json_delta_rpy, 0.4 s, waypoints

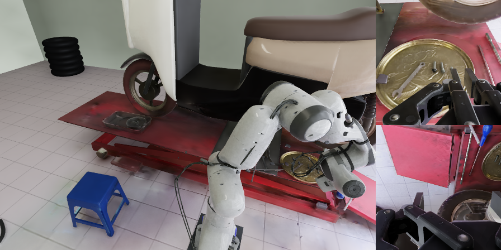R 348 -382 397, 49 1 -87, 0 100 2, 89. L 459 -100 147, 88 -1 -47, -3 -100 -3, 15. Camera -527 258 900, 78 31 -54, 37 -93 0

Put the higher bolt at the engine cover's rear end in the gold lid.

{"left": {"position": {"x": 0.2, "y": -1.3, "z": 0.8}, "rotation": {"roll": 1.1, "pitch": -0.1, "yaw": 0.6}, "grip": 0.18}}
